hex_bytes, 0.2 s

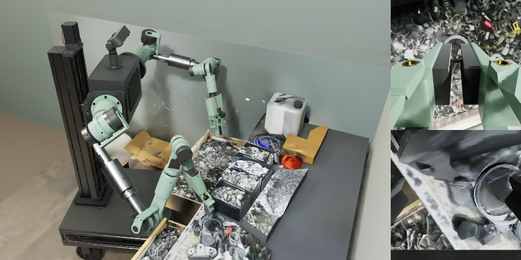R 42 1134 1112, 31 95 -1, 51 -18 -84, 75. L 122 1105 1589, 17 93 -32, -68 -13 -73, 7. Camera 1190, 0 56 83, 100 0 0

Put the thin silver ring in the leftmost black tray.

8008008008008008000008718087D480284B7DCF2F
